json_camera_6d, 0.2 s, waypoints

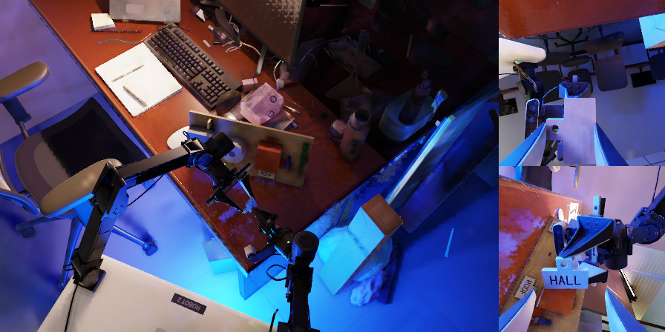R 25 138 1178, -63 -58 51, -24 -48 -85, 68. L -7 108 1208, 67 74 6, 73 -67 16, 44. Camera 1244, 0 -51 -86
{"right": {"position": [0.025, 0.138, 1.178], "rotation": [-0.736, 0.657, -0.165, -0.236, -0.477, -0.846], "gripper": 0.068}, "left": {"position": [-0.007, 0.108, 1.208], "rotation": [-0.162, 0.061, 0.985, 0.728, -0.667, 0.161], "gripper": 0.044}}

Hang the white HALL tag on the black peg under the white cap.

{"right": {"position": [0.025, 0.138, 1.178], "rotation": [-0.735, 0.658, -0.164, -0.237, -0.476, -0.847], "gripper": 0.068}, "left": {"position": [-0.008, 0.109, 1.205], "rotation": [-0.160, 0.082, 0.984, 0.733, -0.658, 0.174], "gripper": 0.000}}
